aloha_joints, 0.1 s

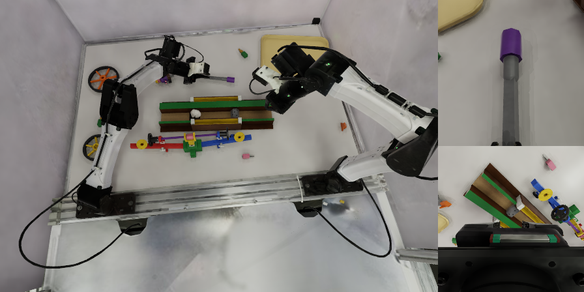R joints 41 82 80 -67 -3 0, 232 -185 221, 23 28 -93, -67 74 6, 31. L joints -27 158 131 -26 49 72, 498 8 33, 1 -85 -52, -89 23 -39, 10. Camera -145 5 885, 36 -2 -93, -9 -100 -2
[-0.472, 2.749, 2.285, -0.460, 0.863, 1.258, 0.11, 0.719, 1.425, 1.394, -1.167, -0.056, 0.003, 0.33]

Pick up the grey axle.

[-0.480, 2.694, 2.147, -0.351, 0.819, 1.190, 0.00, 0.719, 1.425, 1.394, -1.167, -0.056, 0.003, 0.33]
